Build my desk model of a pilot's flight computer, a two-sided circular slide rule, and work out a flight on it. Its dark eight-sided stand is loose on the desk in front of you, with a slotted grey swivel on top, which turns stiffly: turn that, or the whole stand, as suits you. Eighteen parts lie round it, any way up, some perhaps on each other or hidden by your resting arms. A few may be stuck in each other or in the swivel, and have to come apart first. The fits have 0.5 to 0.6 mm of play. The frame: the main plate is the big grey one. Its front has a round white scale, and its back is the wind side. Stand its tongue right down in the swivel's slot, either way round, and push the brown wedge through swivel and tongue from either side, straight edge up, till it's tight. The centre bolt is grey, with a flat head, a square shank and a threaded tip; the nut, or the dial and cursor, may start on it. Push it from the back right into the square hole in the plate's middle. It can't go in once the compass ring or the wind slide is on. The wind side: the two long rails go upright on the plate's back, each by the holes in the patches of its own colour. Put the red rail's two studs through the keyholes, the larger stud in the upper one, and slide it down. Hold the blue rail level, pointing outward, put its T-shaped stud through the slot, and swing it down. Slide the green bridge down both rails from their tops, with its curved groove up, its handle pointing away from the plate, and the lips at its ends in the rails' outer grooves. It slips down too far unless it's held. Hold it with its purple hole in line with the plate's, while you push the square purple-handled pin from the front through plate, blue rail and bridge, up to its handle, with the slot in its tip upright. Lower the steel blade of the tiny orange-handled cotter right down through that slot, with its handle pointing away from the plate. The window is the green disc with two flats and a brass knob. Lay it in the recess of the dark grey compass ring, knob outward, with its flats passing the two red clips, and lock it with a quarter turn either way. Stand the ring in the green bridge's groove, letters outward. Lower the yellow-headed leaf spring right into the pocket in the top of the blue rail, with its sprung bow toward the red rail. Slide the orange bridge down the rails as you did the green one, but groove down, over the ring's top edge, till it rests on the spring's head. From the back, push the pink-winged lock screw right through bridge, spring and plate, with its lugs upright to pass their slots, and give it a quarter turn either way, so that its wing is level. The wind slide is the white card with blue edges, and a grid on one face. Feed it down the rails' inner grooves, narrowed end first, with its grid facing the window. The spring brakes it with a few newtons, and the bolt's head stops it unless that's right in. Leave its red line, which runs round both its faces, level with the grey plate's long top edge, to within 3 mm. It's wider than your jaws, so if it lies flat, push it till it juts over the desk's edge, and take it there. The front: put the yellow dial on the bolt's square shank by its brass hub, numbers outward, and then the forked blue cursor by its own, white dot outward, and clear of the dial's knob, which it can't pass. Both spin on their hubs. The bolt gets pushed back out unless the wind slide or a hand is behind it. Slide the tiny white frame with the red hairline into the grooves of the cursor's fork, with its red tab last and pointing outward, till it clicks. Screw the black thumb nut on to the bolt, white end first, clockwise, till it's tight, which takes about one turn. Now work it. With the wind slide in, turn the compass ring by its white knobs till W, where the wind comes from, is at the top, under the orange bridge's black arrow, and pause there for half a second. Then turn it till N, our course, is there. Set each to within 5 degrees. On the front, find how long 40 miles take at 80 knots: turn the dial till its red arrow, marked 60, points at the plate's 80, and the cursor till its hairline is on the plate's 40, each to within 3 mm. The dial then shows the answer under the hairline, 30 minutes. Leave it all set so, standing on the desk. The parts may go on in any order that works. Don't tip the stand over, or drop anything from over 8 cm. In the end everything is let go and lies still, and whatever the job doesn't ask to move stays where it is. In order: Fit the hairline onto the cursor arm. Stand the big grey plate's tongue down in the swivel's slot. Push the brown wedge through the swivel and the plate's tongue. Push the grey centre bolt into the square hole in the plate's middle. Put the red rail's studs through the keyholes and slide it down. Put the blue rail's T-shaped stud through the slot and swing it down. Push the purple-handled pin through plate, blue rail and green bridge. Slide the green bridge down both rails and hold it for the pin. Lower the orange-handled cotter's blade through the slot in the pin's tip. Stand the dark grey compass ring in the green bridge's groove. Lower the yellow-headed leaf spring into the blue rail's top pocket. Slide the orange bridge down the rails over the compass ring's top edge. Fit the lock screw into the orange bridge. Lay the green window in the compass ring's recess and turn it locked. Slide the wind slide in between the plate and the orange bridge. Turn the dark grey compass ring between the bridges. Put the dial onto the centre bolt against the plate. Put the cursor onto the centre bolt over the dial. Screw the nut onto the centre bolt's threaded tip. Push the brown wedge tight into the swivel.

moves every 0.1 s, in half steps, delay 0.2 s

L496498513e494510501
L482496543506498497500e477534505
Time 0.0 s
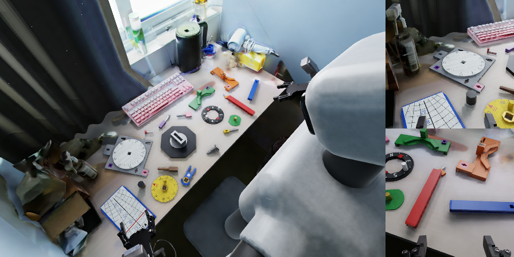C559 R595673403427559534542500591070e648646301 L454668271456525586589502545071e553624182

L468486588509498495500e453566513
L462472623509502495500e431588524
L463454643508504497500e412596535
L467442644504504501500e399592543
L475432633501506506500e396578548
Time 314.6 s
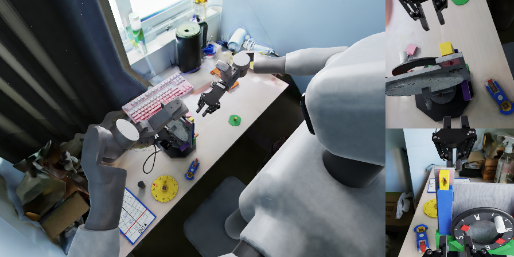C559 R508657364440529425422502563020e619613386 L482650333539580546557519420011e452617223

R546486606521504479500e499450508
R528482569512504488500e501468504
R510488529506502497500e500486502
R501494508
hold
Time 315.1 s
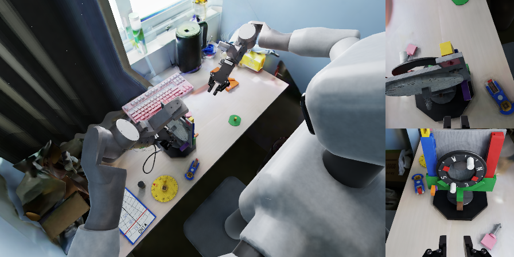C559 R519657389447552433424506564020e618601389 L482650333539580546557519420011e452617223

R498496500
R498496500
R498496500
hold
R501514508503502495500e494498501
R505554534512504482500e475498506
R514602571523506466500e449494510
R530628609538508454500e427490511
R552626644551508446500e416484508
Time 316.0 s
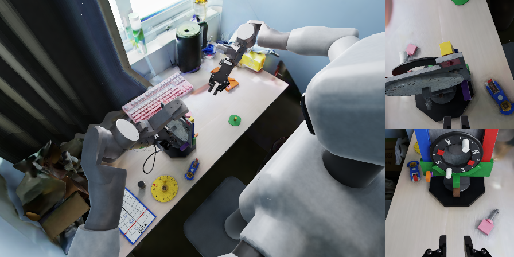C559 R520665394451561438426508566020e614600390 L482650333539580546557519420011e452617223

R566594672559506445500e411478503
R572548687563506446500e413474497
R566502684562504454500e422474493
R549470652554502466500e440476493
R528466597533502479500e463484493
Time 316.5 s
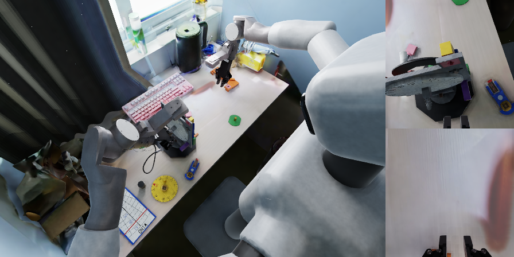C559 R536689435487597480434507575020e595596391 L482650333539580546557519420011e452617223

R510482537513502492500e483494496
R501496508
hold
hold
hold
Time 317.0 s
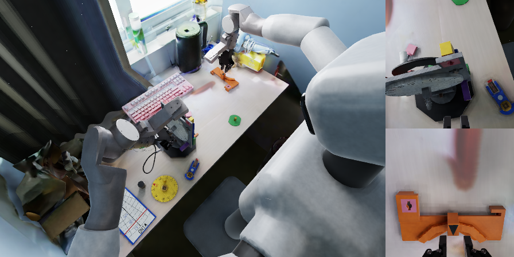C559 R541685452500600501435500576020e587593390 L482650333539580546557519420011e452617223

R500508500500500500508
R500514498500500500508
R501512496500500500505
R501512496
R502514498
R502516500
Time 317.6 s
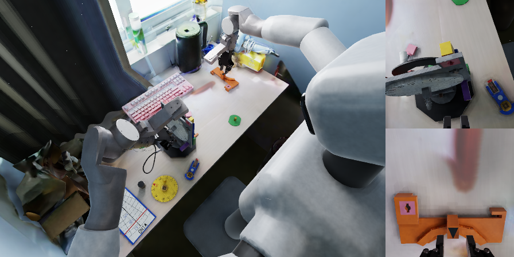C559 R541686452500600501435499576027e587594390 L482650333539580546557519420011e452617223

R500514498
R499514496
R500512498
R500512498
R498508498
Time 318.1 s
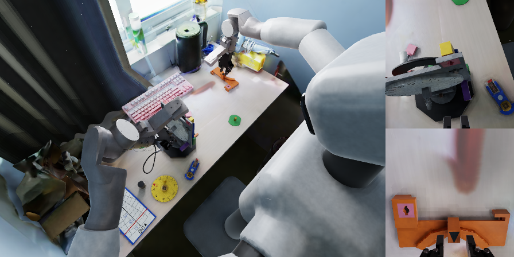C559 R542689452500600501435499576027e587595390 L482650333539580546557519420011e452617223

R497508496
R499510496
R500512498
R500512498
R500512498
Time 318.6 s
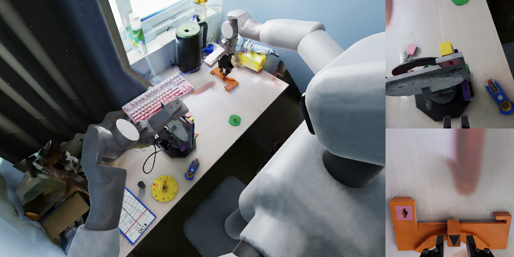C559 R541691452500600501435499576027e586596389 L482650333539580546557519420011e452617223

R499510496
R499510496
R498510498
R500508498
R499506496498500500473
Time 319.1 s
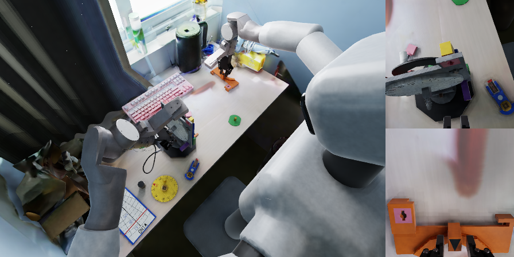C559 R541693452500600501435499576027e585598389 L482650333539580546557519420011e452617223

R499504496498500500473
R500502498500500500484
R500502498500500500485
R500504498500500500485
R500504498
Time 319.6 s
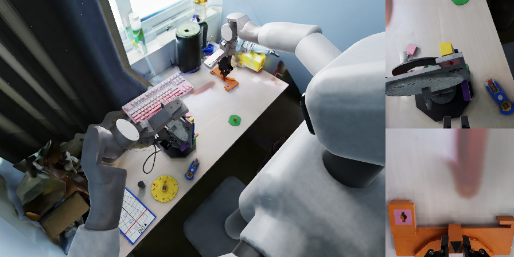C559 R541693452500600501435499576016e585598389 L482650333539580546557519420011e452617223

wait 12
R500494498
R500488498
R500482500
R502478502
R502484502
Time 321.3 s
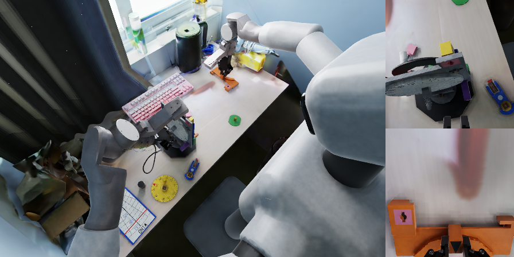C559 R541692451500600501435499576016e585597389 L482650333539580546557519420011e452617223

R500492502
hold
hold
R497496492494500503490e502500502
R486488472486502514490e519494503
R468476446474506528490e542484508
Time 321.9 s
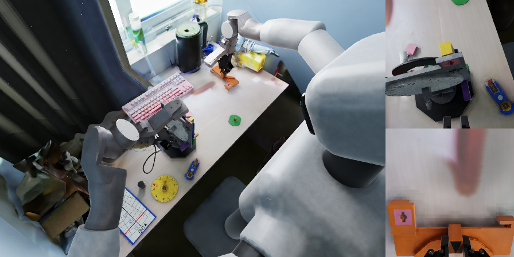C559 R541690451500600500435500576016e587596390 L482650333539580546557519420011e452617223

R454452424464508542490e562478509
R441420414459510551490e578474509
R436384408456508559490e588474505
R434352409457504565490e591476499
R447332415461502562490e590482493
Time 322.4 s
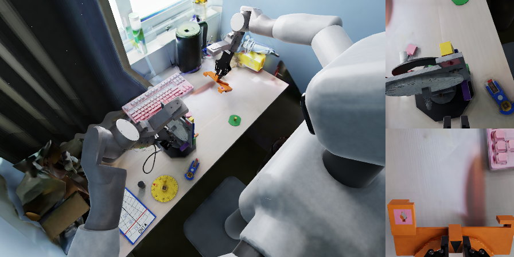C559 R529678433466590472440502580016e599592391 L482650333539580546557519420011e452617223

R461326427466500560490e581486490
R477338441472498555490e571490487
R492370457480498541490e553494488
R500420474489498524490e533498491
R500464488498498510490e514500496
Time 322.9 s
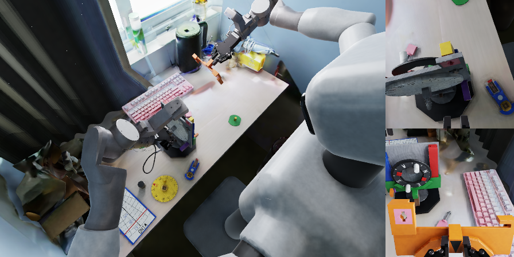C559 R518638413428548449441498581016e618588390 L482650333539580546557519420011e452617223

R500488498
R500496500
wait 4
R490502487498498502490e498504500
R463516453495492507490e488518504
R433532403488484514490e475536508
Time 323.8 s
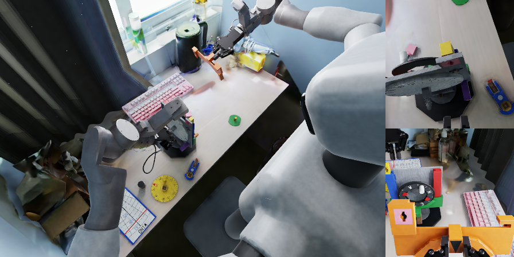C559 R518631411425541447441495580016e621589389 L482650333539580546557519420011e452617223

R414538357479480519490e467554507
R413534335471480522490e464568505
R424520331467482525490e467574499
R443506345467488523490e475572494
R462496378470492519490e484562490
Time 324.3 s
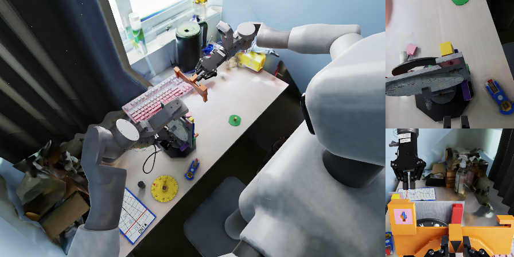C559 R499636383427519434432496573016e616599390 L482650333539580546557519420011e452617223

R481494424479494511490e491542493
R493498469490498503490e495518497
R497498492
hold
hold
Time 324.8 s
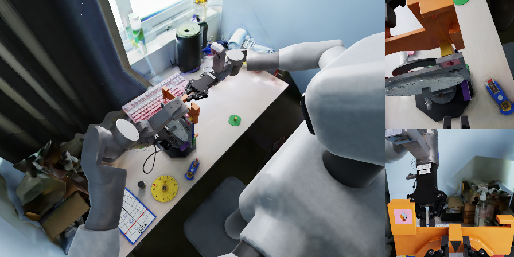C559 R492635362430500429429500570016e612610388 L482650333539580546557519420011e452617223

hold
R498502498
R498504498498500502490
R496508501
R496510503
R498506502
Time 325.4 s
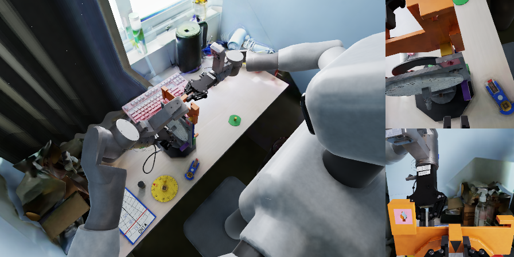C559 R492635362430498429429500570016e612611388 L482650333539580546557519420011e452617223

R500506500
R500508500
R500510500
R500512500
R500512500
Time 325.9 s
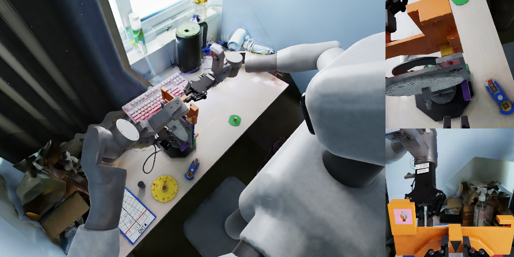C559 R491636362430498429429500570016e611611388 L482650333539580546557519420011e452617223

R502512500
R502510500
R500510500
R500508498
R500506498
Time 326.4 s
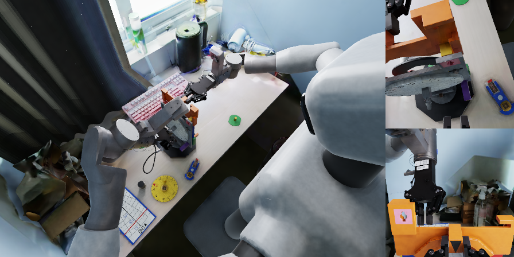C559 R491638362430498429429500570016e611612388 L482650333539580546557519420011e452617223

R500504500
R500504500
R500504500
R502504500
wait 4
R500506500
R500508500
R500514500
R500520500
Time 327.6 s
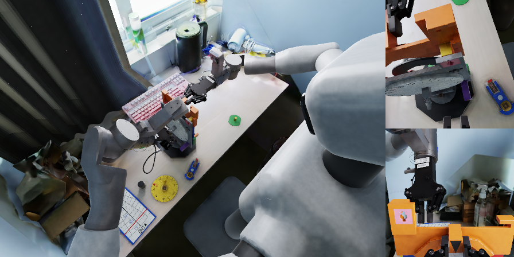C559 R491640362430498429429500570016e610613388 L482650333539580546557519420011e452617223

R500520500
R498518500
R498516500
R500516500
R500514500
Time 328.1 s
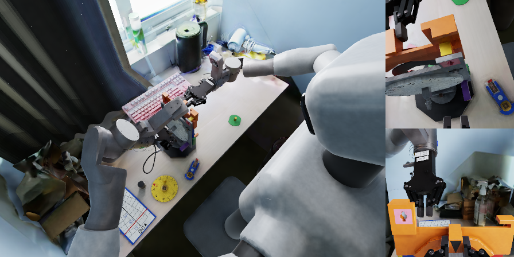C559 R491644362430498429429500570016e609614388 L482650333539580546557519420011e452617223

R500510500
R500508500
R500510500
R500512500
R500510500
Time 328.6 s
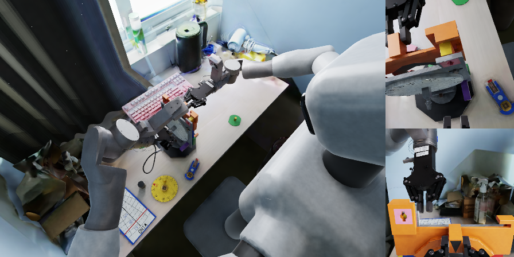C559 R491646362430498429429500570016e608615387 L482650333539580546557519420011e452617223

R498510500
R498510500
R500508500
R500508500
R500508500
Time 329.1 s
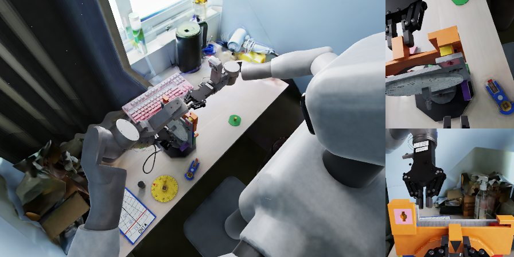C559 R491648362430498429429500570016e607616387 L482650333539580546557519420011e452617223

R500510500
R500510500
R500510500
R500508500
R500506500
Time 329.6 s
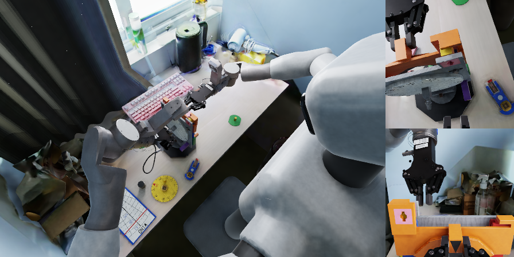C559 R491650362430498429429500570016e607617387 L482650333539580546557519420011e452617223

R500504500
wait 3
R500502500500500498514
R500502500500500498508
R500502500500500500506
hold
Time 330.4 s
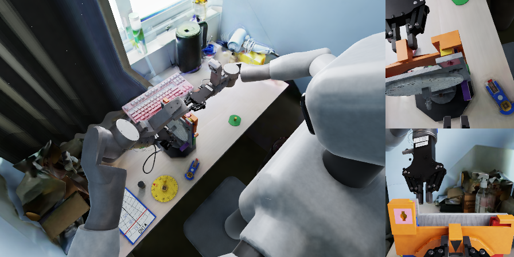C559 R491651362430498429429500570020e607617387 L482650333539580546557519420011e452617223

hold
hold
R502496502
R505498505
R505498507
R505498507
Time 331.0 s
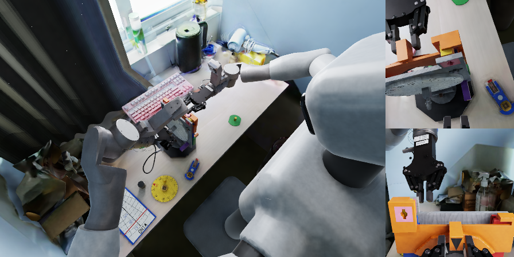C559 R492651362430498429429500570024e607618387 L482650333539580546557519420011e452617223

R505498507
R505498507
R505498509
R505498509
R505498509
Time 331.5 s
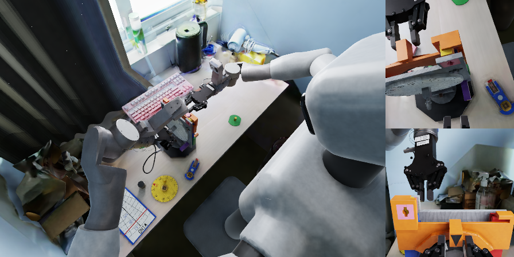C559 R493651363430498429429500570024e607617387 L482650333539580546557519420011e452617223

R507498509
R505498505
R503500506
R505498507
R505498507
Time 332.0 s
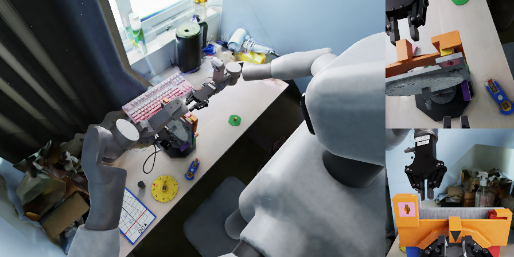C559 R494651364430498429429500570024e608617387 L482650333539580546557519420011e452617223

R503498506
R501498504
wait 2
R499504504500502498500e502500500
R494522511499510490500e510504499
R489548520501520480500e519506495
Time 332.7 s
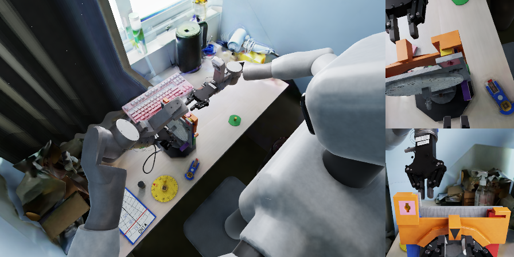C559 R495651365430498429429500570024e609617387 L482650333539580546557519420011e452617223

R492568527502526473500e527510494
R495584537506532471500e533510491
R503600546511536468500e535510489
R514606553515538465500e537508489
R525602559517536467500e537506489
